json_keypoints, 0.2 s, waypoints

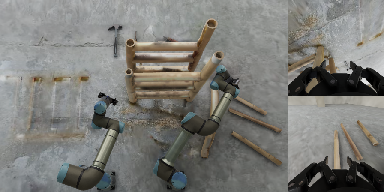R 716 -808 98, -37 -60 -71, -85 52 0, 72. L 607 238 307, 53 -8 -84, 41 89 17, 88. Camera 2 3 2158, 31 -1 -95, 0 -100 1
{"right": {"points": [760.6, -735.7, 182.3, 754.9, -832.1, 97.5, 676.6, -783.8, 97.9]}, "left": {"points": [542.7, 247.9, 408.2, 629.1, 285.8, 316.6, 584.5, 189.7, 297.9]}}

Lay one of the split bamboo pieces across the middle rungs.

{"right": {"points": [749.2, -750.4, 142.5, 736.7, -850.4, 64.7, 664.6, -806.0, 65.4]}, "left": {"points": [542.5, 247.6, 408.8, 628.9, 286.0, 317.4, 584.4, 190.0, 298.2]}}
